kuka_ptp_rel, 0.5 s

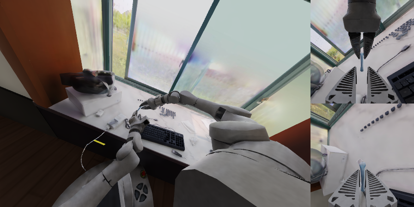R joints -8 -83 -60 -97 154 -27 -26, 585 -298 118, 52 40 -75, -47 -60 -64, 18. L joints 47 -2 63 -95 30 44 18, 511 -242 119, 88 -38 -29, -47 -60 -64, 36. Base. Head -29 44. Camera 51 -3 653, 63 -51 -59, -40 -86 31

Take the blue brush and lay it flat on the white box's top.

R: GRIP(15.1)
L: PTP_REL {A1 -4.06, A2 -3.83, A3 -1.98, A4 9.42, A5 -2.26, A6 -4.41, A7 0.78}
L: GRIP(36.8)
